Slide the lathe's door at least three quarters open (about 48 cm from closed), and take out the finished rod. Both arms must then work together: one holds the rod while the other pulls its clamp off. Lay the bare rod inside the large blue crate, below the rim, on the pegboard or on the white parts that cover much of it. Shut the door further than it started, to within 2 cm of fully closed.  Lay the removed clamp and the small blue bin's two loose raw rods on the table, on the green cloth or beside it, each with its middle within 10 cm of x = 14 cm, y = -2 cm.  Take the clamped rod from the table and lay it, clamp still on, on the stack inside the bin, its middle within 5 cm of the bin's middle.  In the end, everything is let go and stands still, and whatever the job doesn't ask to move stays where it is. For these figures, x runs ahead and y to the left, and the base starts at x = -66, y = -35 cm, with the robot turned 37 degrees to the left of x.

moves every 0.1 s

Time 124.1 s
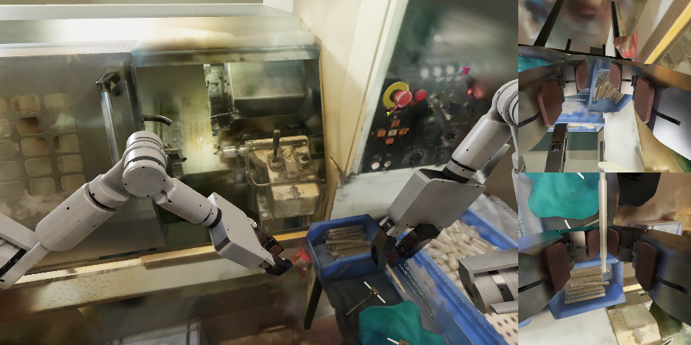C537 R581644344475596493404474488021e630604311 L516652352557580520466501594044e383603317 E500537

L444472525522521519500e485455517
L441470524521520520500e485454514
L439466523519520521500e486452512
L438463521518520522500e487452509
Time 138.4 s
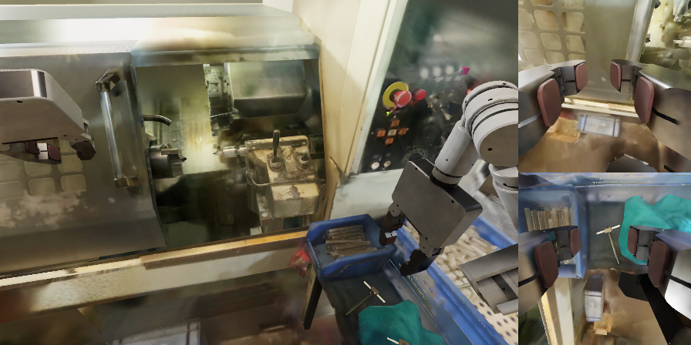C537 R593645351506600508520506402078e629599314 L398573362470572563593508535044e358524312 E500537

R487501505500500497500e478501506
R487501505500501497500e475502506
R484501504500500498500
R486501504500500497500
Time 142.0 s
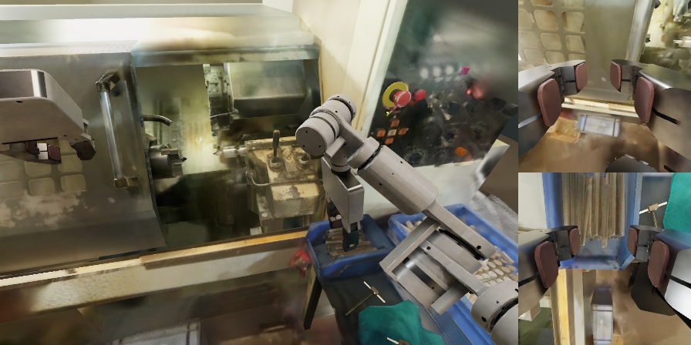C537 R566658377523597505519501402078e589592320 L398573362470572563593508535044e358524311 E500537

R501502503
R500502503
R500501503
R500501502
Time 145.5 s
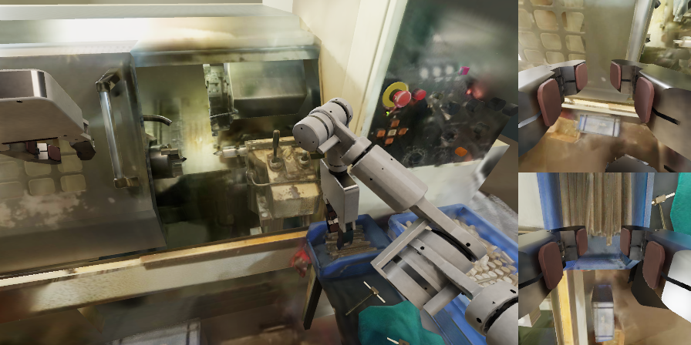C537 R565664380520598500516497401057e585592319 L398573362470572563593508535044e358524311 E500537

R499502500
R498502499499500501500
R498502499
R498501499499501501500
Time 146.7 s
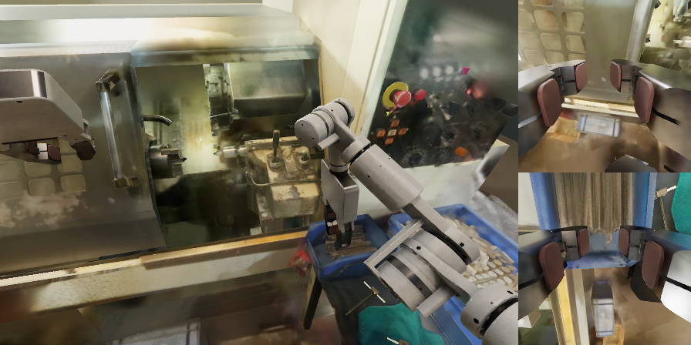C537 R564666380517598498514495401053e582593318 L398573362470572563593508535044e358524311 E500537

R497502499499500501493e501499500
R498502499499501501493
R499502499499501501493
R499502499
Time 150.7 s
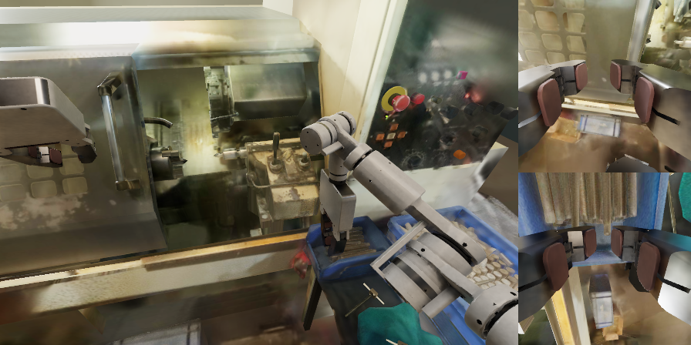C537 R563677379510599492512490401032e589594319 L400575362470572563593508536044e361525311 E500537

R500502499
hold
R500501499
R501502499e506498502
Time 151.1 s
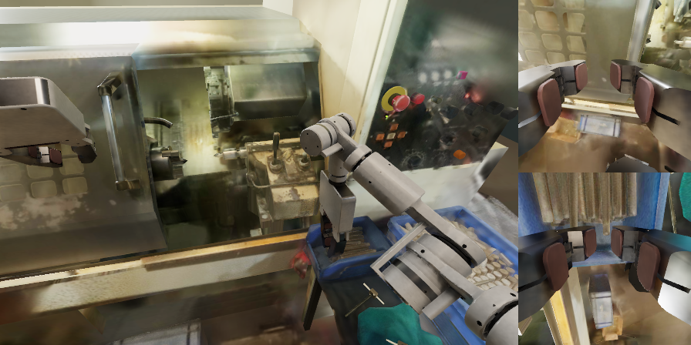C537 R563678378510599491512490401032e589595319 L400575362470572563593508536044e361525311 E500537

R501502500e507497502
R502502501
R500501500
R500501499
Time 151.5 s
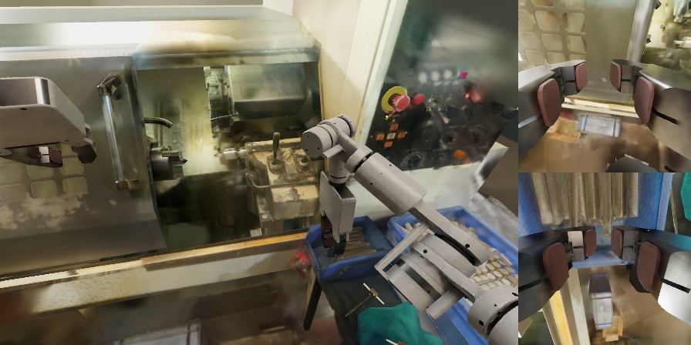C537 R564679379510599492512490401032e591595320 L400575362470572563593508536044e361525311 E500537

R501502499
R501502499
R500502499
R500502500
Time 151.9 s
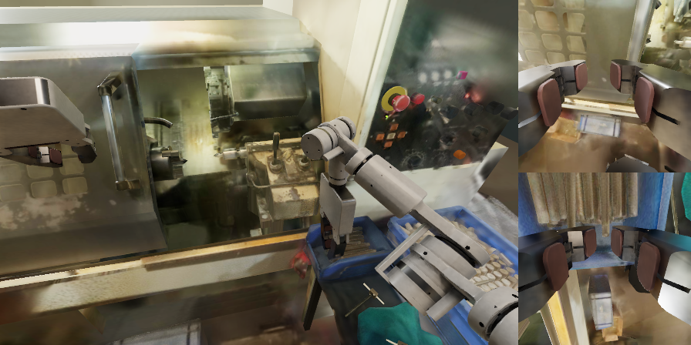C537 R564680378510599492512490401032e591596319 L400575362470572563593508536044e361525311 E500537

hold
R500501500
R500502499
R500502499
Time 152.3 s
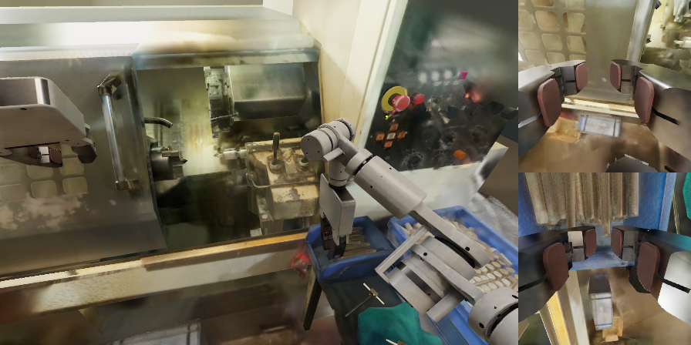C537 R564681378510599492512490401032e591596319 L400575362470572563593508536044e361525311 E500537

R500502500e505497502
R500501500e505497502
R503501501
R501502500
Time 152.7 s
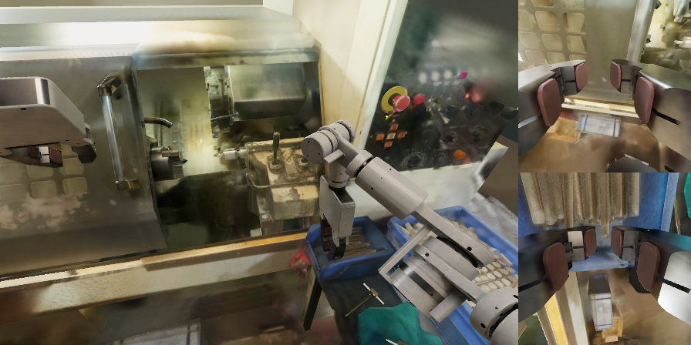C537 R564682378510599491512490401032e592596319 L400575362470572563593508536044e361525311 E500537

R500502499
R500502500
R500501500
R501501499
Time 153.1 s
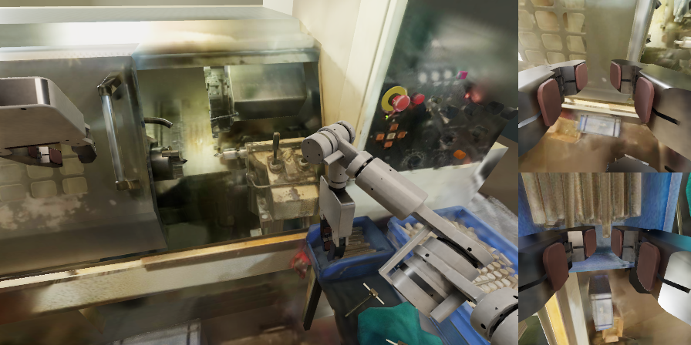C537 R564683378510599492512490401032e592596319 L400575362470572563593508536044e361525311 E500537

R500502499
R500502500
R500502500
R500502500
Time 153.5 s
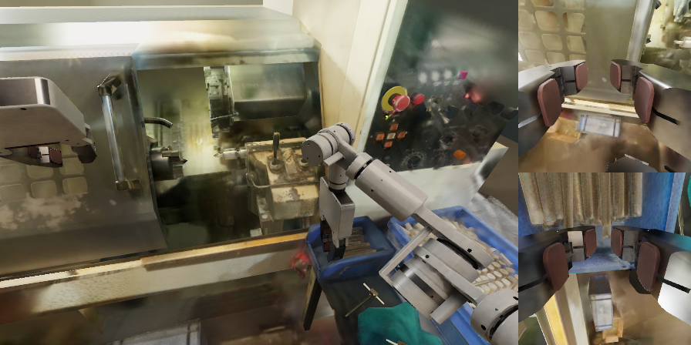C537 R564684378510599492512490401032e593597319 L400575362470572563593508536044e361525311 E500537

R500502499
R500502499
hold
R501501500
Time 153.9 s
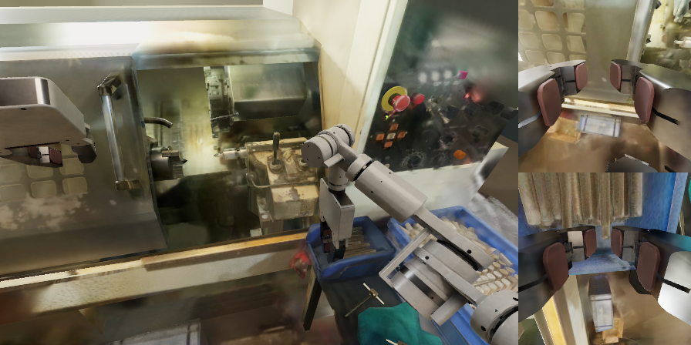C537 R564685378510599492512490401032e593597319 L400575362470572563593508536044e361525311 E500537

R501502500
hold
hold
hold
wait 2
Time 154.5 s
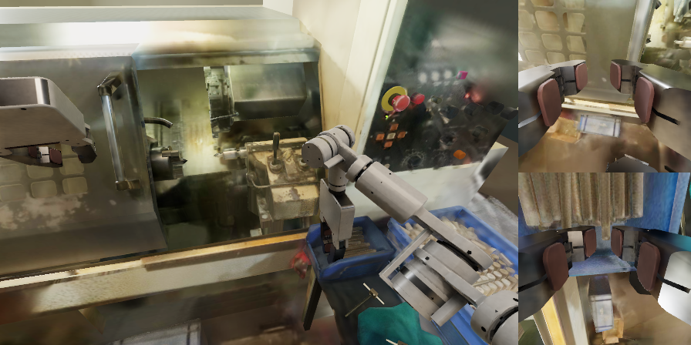C537 R564685378510599492512490401032e593598319 L400575362470572563593508536044e361525311 E500537

R500499500500500500495
R500499500500500500495
hold
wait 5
R500500500500500500495
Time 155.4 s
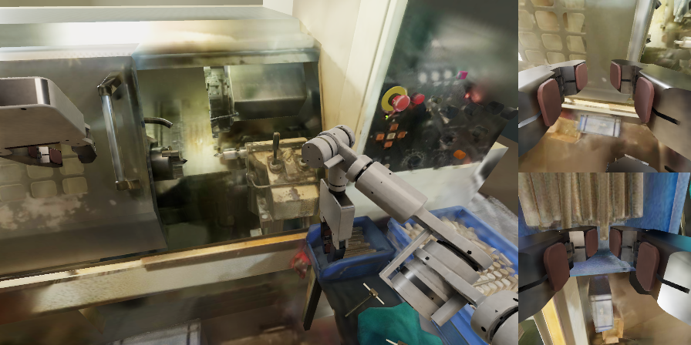C537 R564685378510599492512490401025e593598319 L400575362470572563593508536044e361525311 E500537

R500500500500500500495
hold
hold
hold
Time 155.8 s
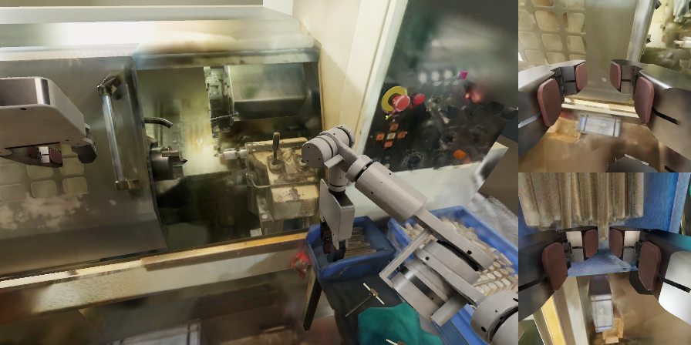C537 R564685378510599492512490401022e593598319 L400575362470572563593508536044e361525311 E500537

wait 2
R498499500500500500495
R497499500500500500495
R494499500501501500500
R491499500502502500500
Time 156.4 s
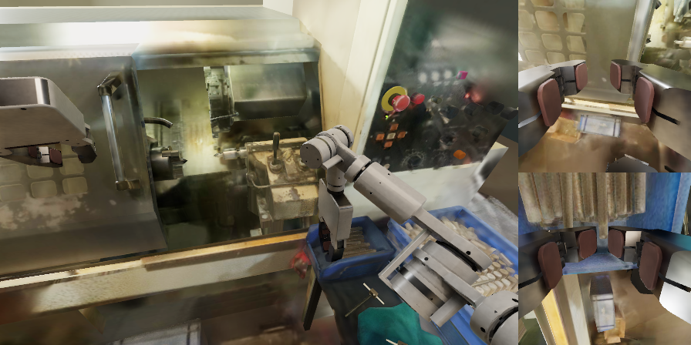C537 R563685378510599493511492401018e592598318 L400575362470572563593508536044e361525311 E500537

R490500500
R490500500501502501500
R494499500
R495500500
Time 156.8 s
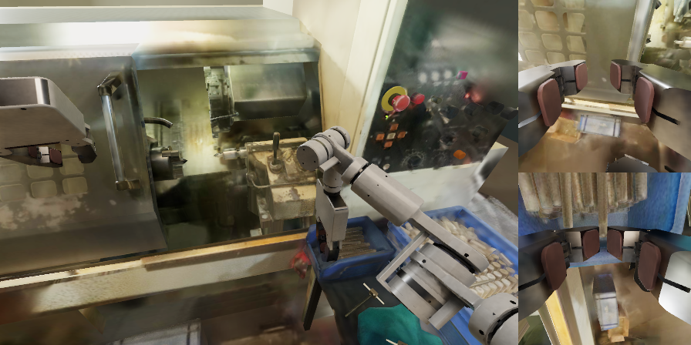C537 R560685378509599494509493401017e591599318 L400575362470572563593508536044e361525311 E500537

R494500500501501500500
R495499500
R497499500
R498499500501501500514
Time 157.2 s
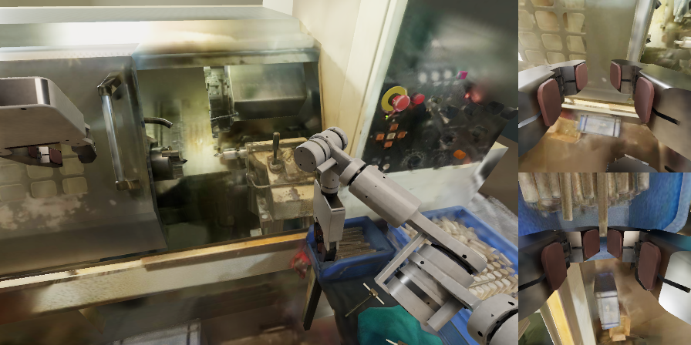C537 R557685378509599495508494400022e590599318 L400575362470572563593508536044e361525311 E500537

R499499500501501500514e505499501
Re504496502
R502499501
hold
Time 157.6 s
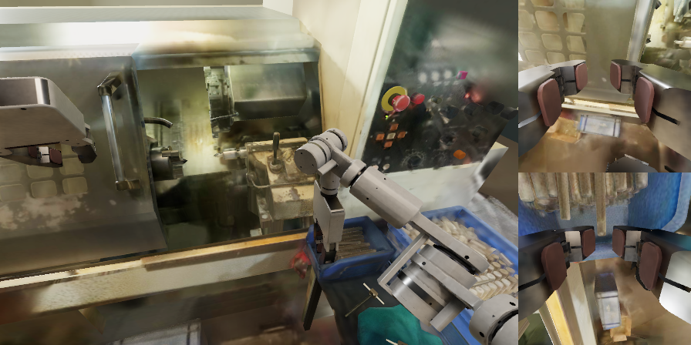C537 R557686377509599495507494400031e591599318 L400575362470572563593508536044e361525311 E500537

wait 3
R503500500
R505500501
R506500501
R505499500
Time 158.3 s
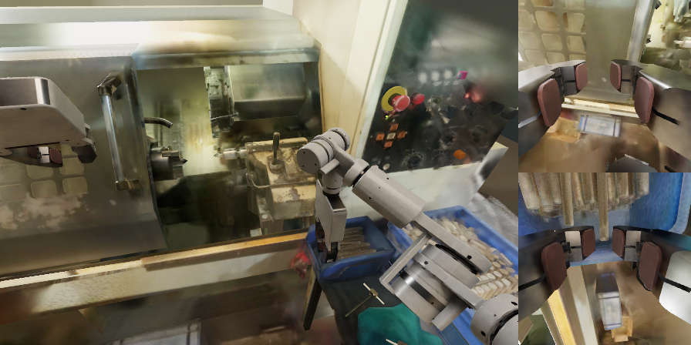C537 R559685379509599496507495400031e593599318 L400575362470572563593508536044e361525311 E500537

R505499500
R504499501
R503500500
R503500500
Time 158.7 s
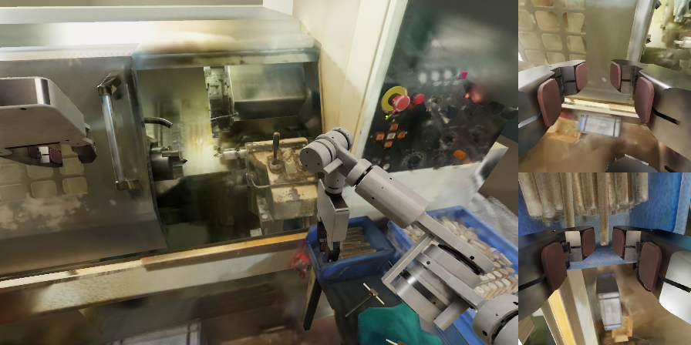C537 R561685379509599496506495400031e594600318 L400575362470572563593508536044e361525311 E500537

R503500500
R503499500
R503499501
R502500501
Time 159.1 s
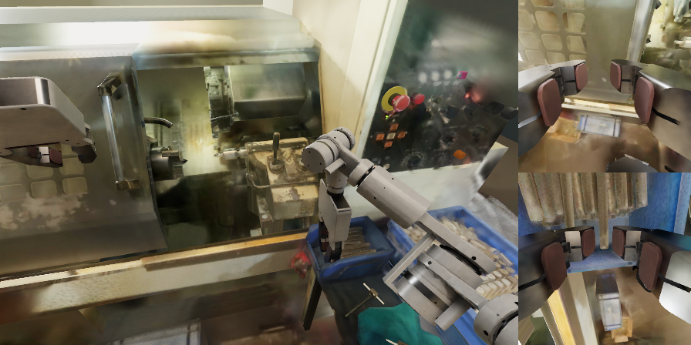C537 R562685379509599496507495400031e595600318 L400575362470572563593508536044e361525311 E500537

R502500500
R502499500
R502499500
R502500500
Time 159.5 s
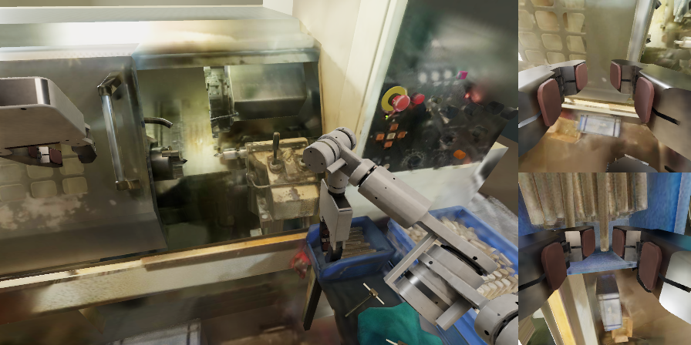C537 R563685379509599496506495400031e595600318 L400575362470572563593508536044e361525311 E500537

R503500501
R502499500
R502499500
R502500500
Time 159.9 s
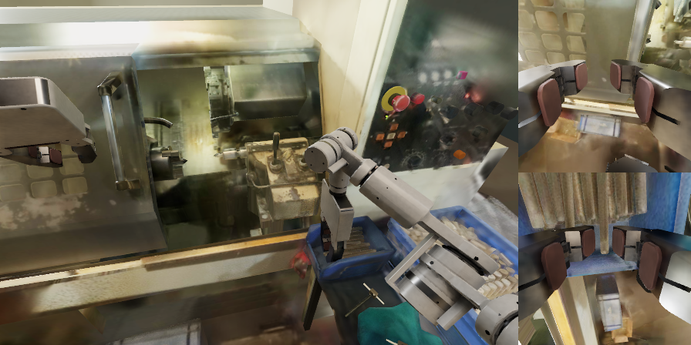C537 R564685379509599496506495400031e596600318 L400575362470572563593508536044e361525311 E500537

R502500500
hold
hold
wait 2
R500500500499500500495
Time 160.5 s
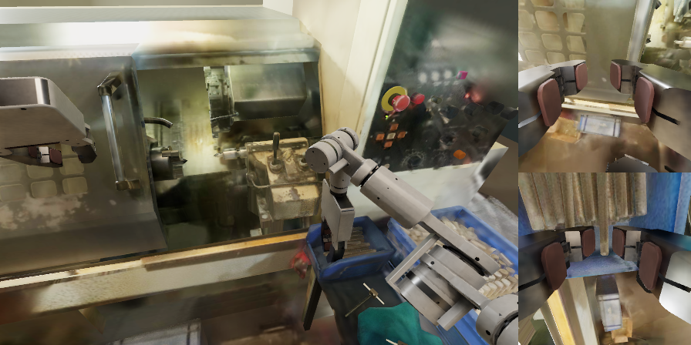C537 R564686379509599495507495400029e596600318 L400575362470572563593508536044e361525311 E500537

R500500500500500500495
R501499500500500500493
R500500500500500500493
hold
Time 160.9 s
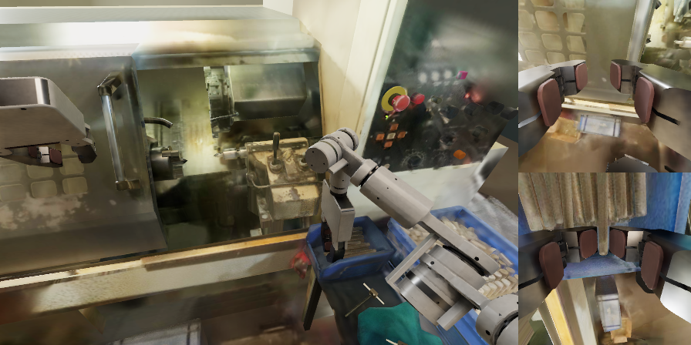C537 R564686379509599495507494400019e596600318 L400575362470572563593508536044e361525311 E500537

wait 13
R500499500
R500498500
R500497500
R500497500
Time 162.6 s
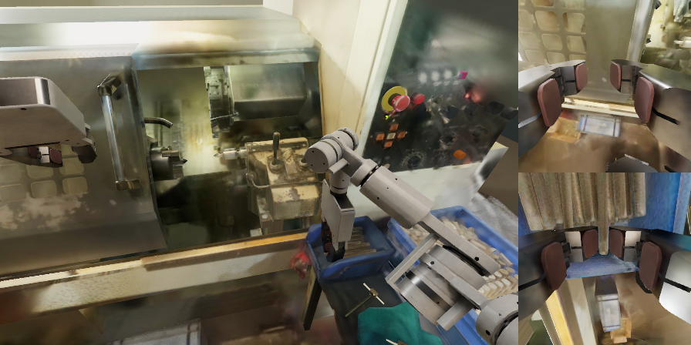C537 R564686379509599495507494400020e596600318 L400575362470572563593508536044e361525311 E500537

R500496500
R500494500
R499492501
R499491501
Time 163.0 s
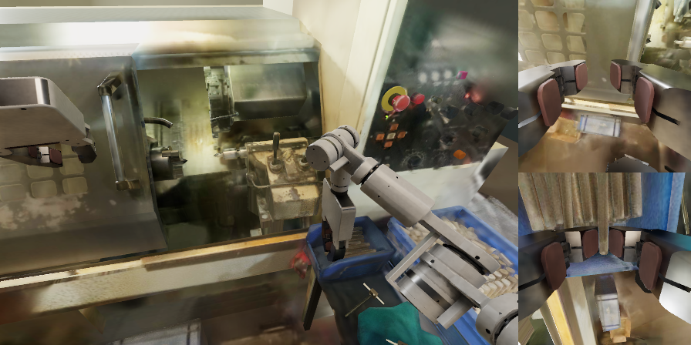C537 R564684378509599495507494400020e596600318 L400575362470572563593508536044e361525311 E500537

R499494500
R500498500
hold
hold
hold
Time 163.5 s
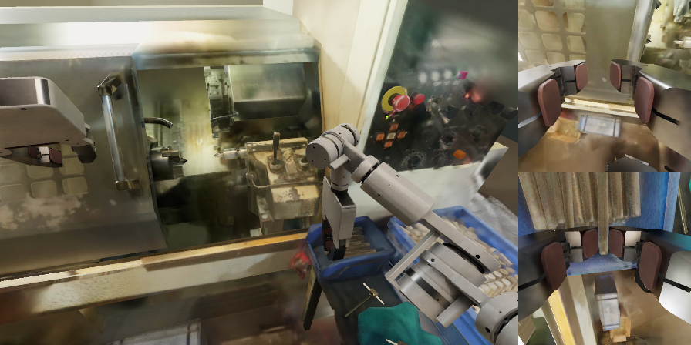C537 R564683378509599495507494400020e596598319 L400575362470572563593508536044e361525311 E500537

R498486500
R496472500
R495464501
R495462500
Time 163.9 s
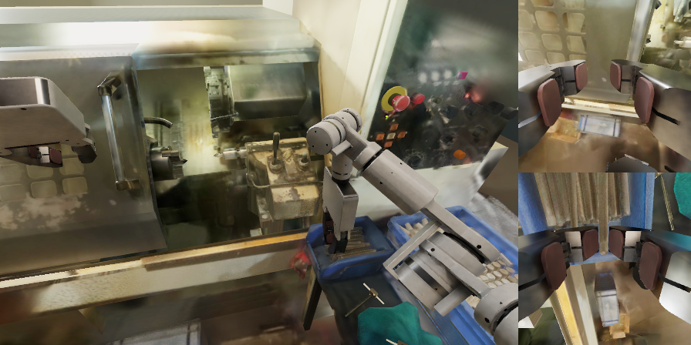C537 R563671378510599494507494400020e594594320 L400575362470572563593508536044e361525311 E500537

R498463492
R498464482499498501500
R502480484e490506496
R499497486
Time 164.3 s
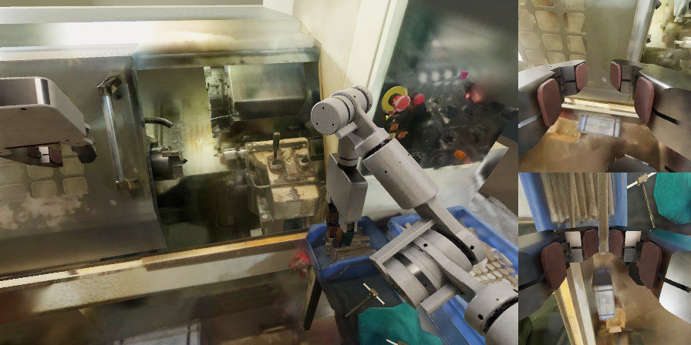C537 R563659373509599495508494401020e589594320 L400575362470572563593508536044e361525311 E500537

R505500488
R505501487
R505501487499499500500
R505501487
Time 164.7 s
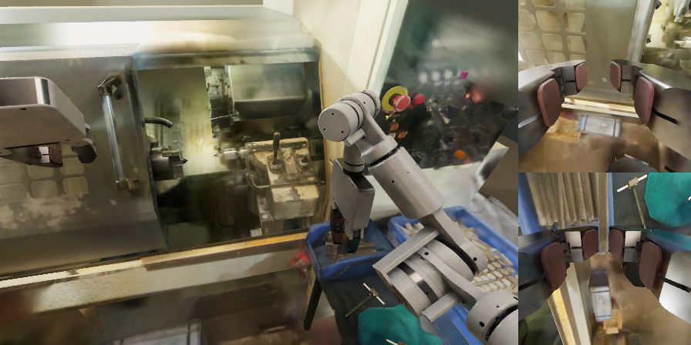C537 R566660367509599494509493401020e591599318 L400575362470572563593508536044e361525311 E500537

R505500488e510506498
R504500490e511504499
R505502490500499499500
R505504489
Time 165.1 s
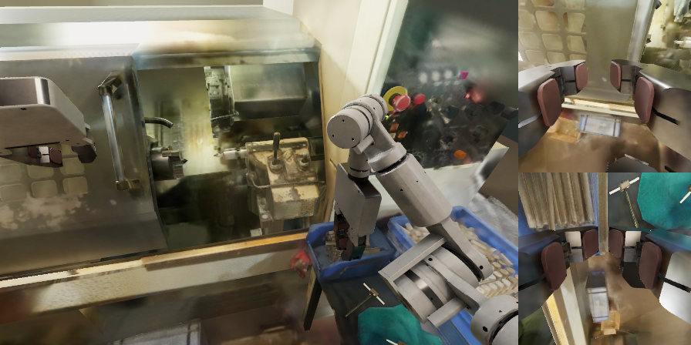C537 R568660362510599494510493401020e594602317 L400575362470572563593508536044e361525311 E500537

R504505488
R504505488499499500500
R504505487e510507497
R504504488e511507497
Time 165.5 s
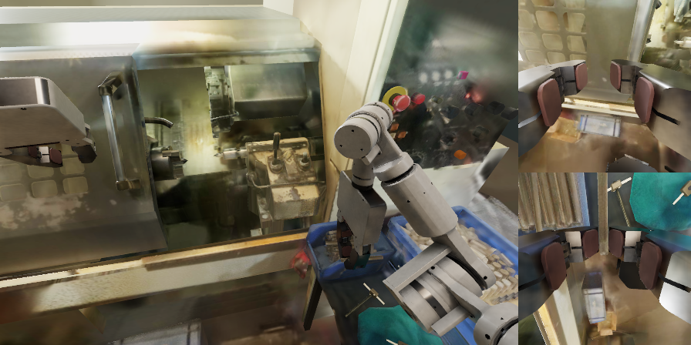C537 R569662357510599493511492401020e596606315 L400575362470572563593508536044e361525311 E500537

R506504488500499500500
R505504489
R504505490
R503507489499499500500
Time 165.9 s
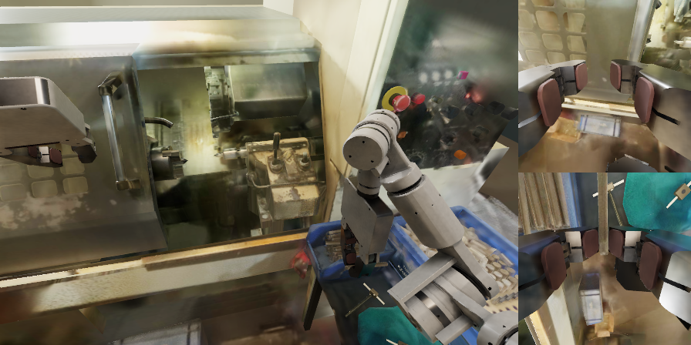C537 R571664353510599493512492401020e598610313 L400575362470572563593508536044e361525311 E500537

R503508489
R504507489e511506496
R504507488500499499500e512506496
R505507489
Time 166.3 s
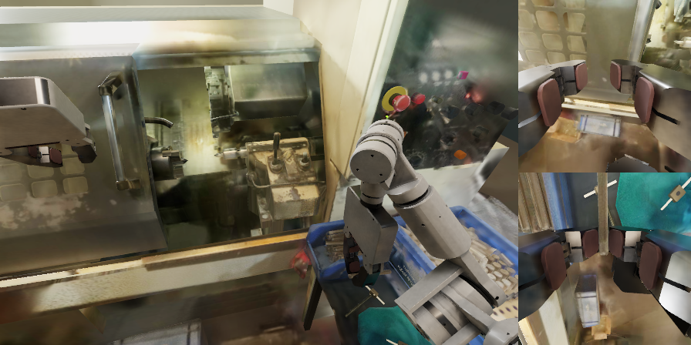C537 R573667348510599493513492401020e602613311 L400575362470572563593508536044e361525311 E500537

R504507489
R504507490499499500500
R503507490
R503507489
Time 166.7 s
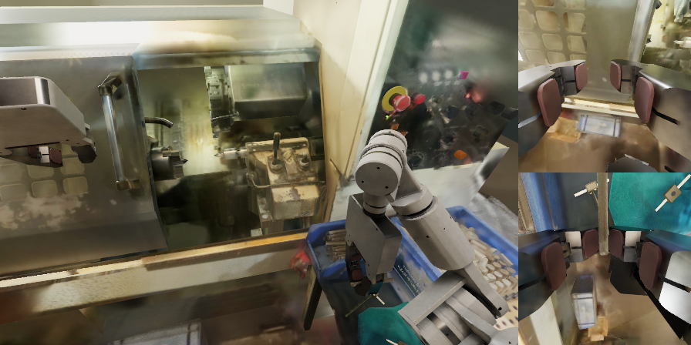C537 R574671343511599492514491401020e604617308 L400575362470572563593508536044e361525311 E500537

R503507489e512505495
R504508489499499500500e514504496
R506508490
R504507489
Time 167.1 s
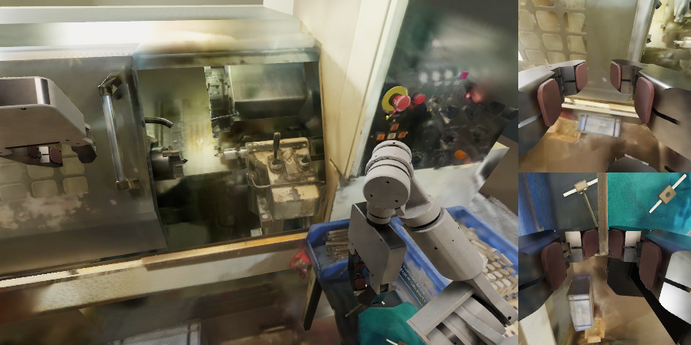C537 R576674338511599492515490402020e607620305 L400575362470572563593508536044e361525311 E500537

R503507489
R503507490500499500500
R504507490
R504508489e510504495
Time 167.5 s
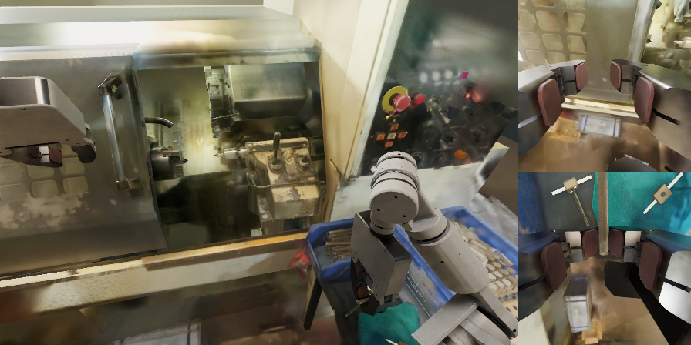C537 R577677334511599492516490402020e609624302 L400575362470572563593508536044e361525311 E500537

R503508489499499500500e511504495
R505507489
R504507489
R504507489
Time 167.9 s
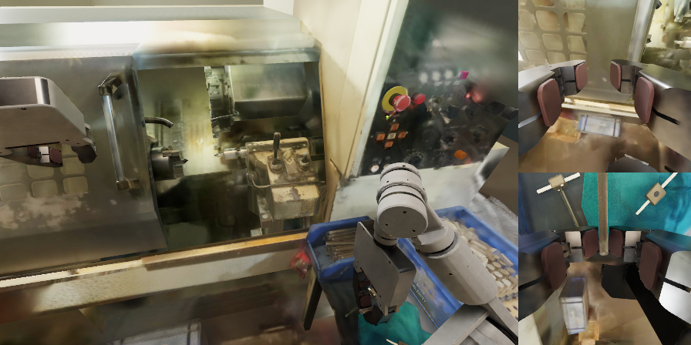C537 R579681329511599491517489402020e612626299 L400575362470572563593508536044e361525311 E500537

R503507490500499499500
R503507491
R502504494
R502504494e507501498
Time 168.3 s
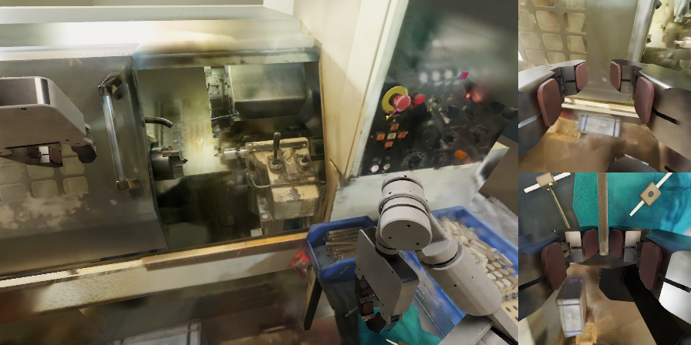C537 R580683326512599491518489402020e613629296 L400575362470572563593508536044e361525311 E500537

R502505494e508501497
R503504494
R502504494
R501504495
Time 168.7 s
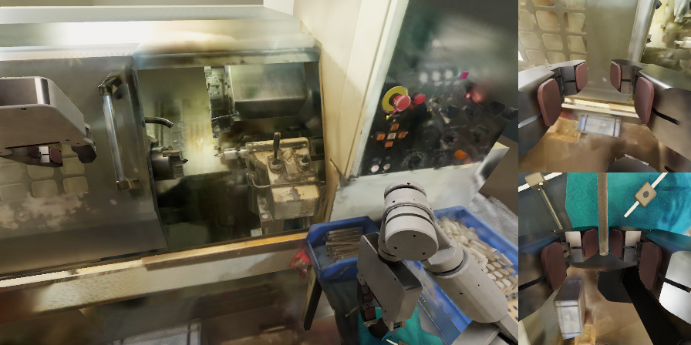C537 R581685324512599491518489402020e616630294 L400575362470572563593508536044e361525311 E500537

R502503495
R501503496
R501503496
R501502496
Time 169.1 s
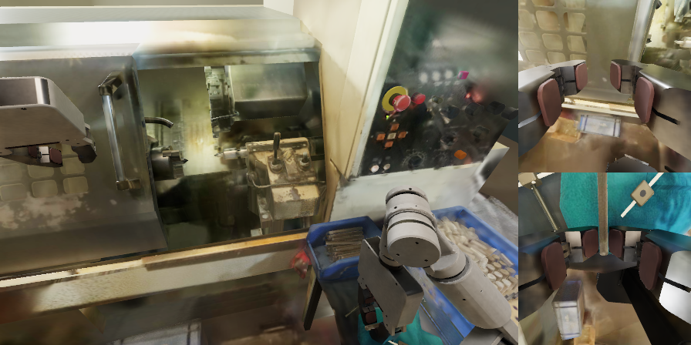C537 R582687322512599491518489402020e617631293 L400575362470572563593508536044e361525311 E500537

R501502497
R501502498
R501502497
R501501498
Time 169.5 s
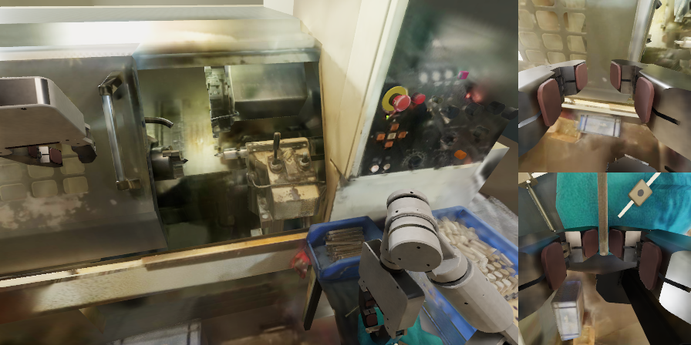C537 R582688321512599491518489402020e617632292 L400575362470572563593508536044e361525311 E500537

R500501499
R500501499
R501502499
hold
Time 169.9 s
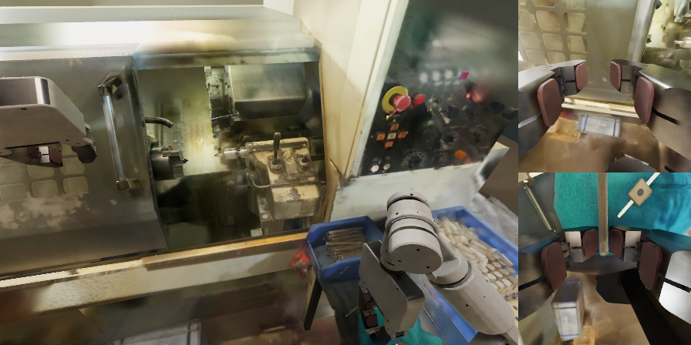C537 R582689320512599491517489402020e618632291 L400575362470572563593508536044e361525311 E500537

R500501500
R500502500
R500502499
R500502499
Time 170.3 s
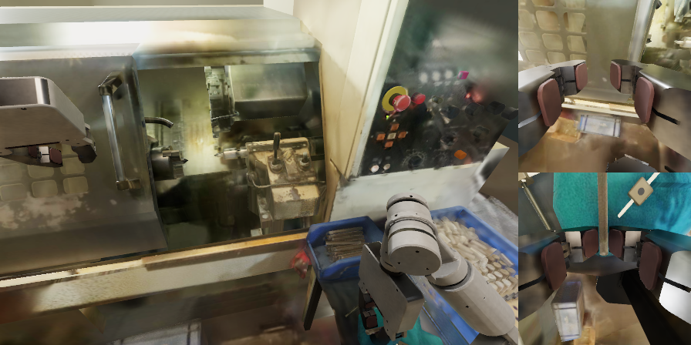C537 R582689320512599491517489402020e618633291 L400575362470572563593508536044e361525311 E500537

R500500500499500500507
R500499500499500500507
R500498500500499500505
hold
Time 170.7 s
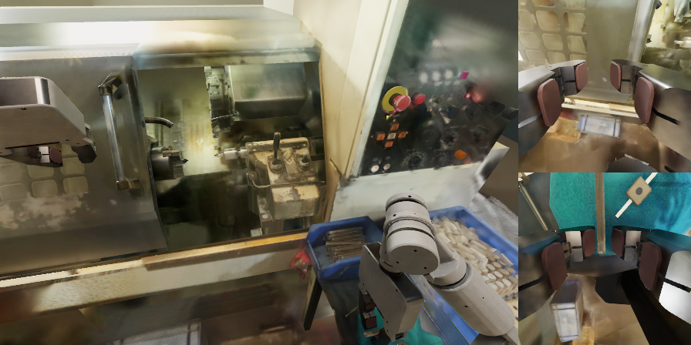C537 R582690320512599490517488402030e618633291 L400575362470572563593508536044e361525311 E500537

R500498500
R500498500
hold
hold
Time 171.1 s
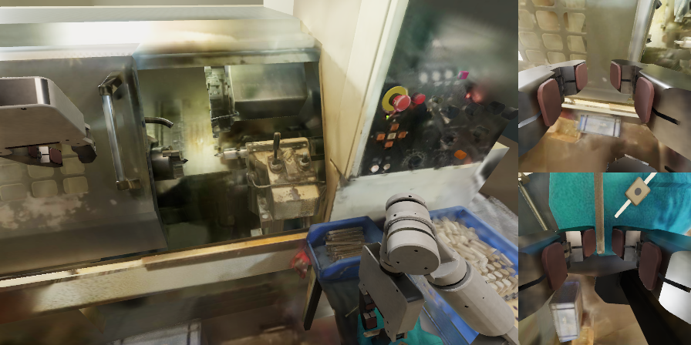C537 R582690320512599490518488402030e618633291 L400575362470572563593508536044e361525311 E500537

hold
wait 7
R499487503
R499475506501500500500
R493472523504501500500
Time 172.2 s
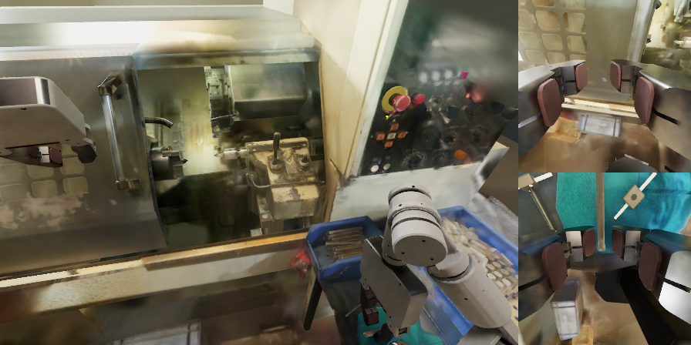C537 R582683322513599491518489402030e615630295 L400575362470572563593508536044e361525311 E500537

R489472537505501500500
R488472541505500500500
R488472541506500500500
R489472541506500500500e495470526
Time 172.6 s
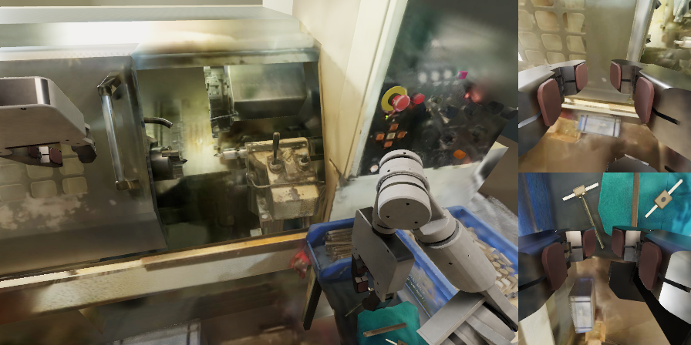C537 R576672339512599499517497402030e610620305 L400575362470572563593508536044e361525311 E500537

R489472541505500499500e494468525
R493481529504500499500
R495490517
R497493513502500500500
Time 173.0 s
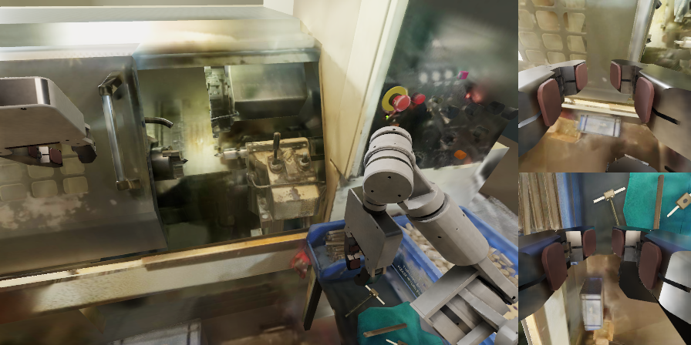C537 R574665350513599504517502401030e608612312 L400575362470572563593508536044e361525311 E500537

R497493512
R496493512502500500500
R496493512e493497502
R497494512502500500500e492497502
